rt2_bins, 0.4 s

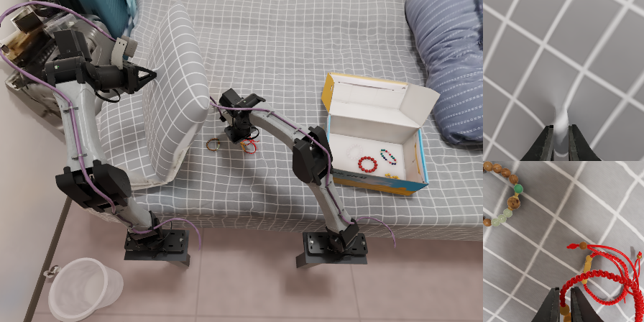R 377 41 88, 16 15 -98, 61 -79 -2, 7. L 387 285 400, 58 -69 -44, -64 -72 27, 9. Camera -153 29 924, 46 -1 -89, 1 -100 2

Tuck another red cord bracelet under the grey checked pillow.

0 118 150 109 129 124 135 250 128 128 128 128 128 128 255
